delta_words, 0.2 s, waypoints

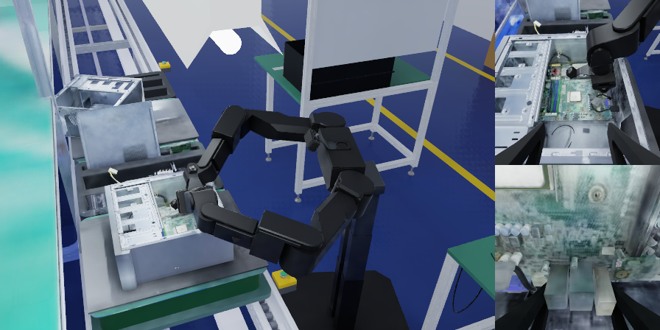R -158 1132 1340, 20 98 6, -33 1 95, 53. L -171 891 1121, -30 56 77, 94 5 33, 59. Base. Camera 1177, 0 56 83, 100 0 0

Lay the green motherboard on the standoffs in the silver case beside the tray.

R right 9 away 2 tipright 4 close 41 L right 0 tipaway 0 open 1
